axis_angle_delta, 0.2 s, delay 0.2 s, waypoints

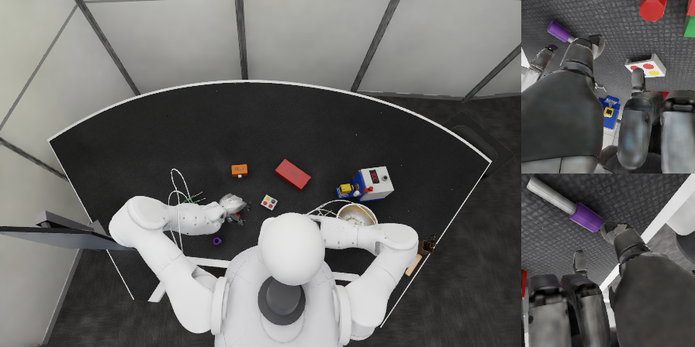R 251 16 59, -4 9 -99, -42 -90 -6, 35, tips -53 -75 197, -50 -117 197, -28 -79 95, -8 -80 88, 11 -86 81. L 344 143 84, -8 -31 -95, 96 -29 1, 46, tips -53 72 192, -52 128 193, -26 85 90, -5 87 85, 13 92 75. Camera 33 53 1293, 40 2 -92, 6 -100 0

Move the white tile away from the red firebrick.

right position: 0.0 0.0 0.0; rotation: 0.33 0.09 -0.94 0.2; gripper: 3.6; thumb: 0.0 0.0 0.0; index: 0.0 0.0 0.0; middle: 0.0 0.0 0.0
left position: 4.6 -2.4 -2.4; rotation: 0.60 -0.11 -0.79 6.2; gripper: 4.8; thumb: 0.0 0.1 0.0; index: 0.0 -0.1 0.0
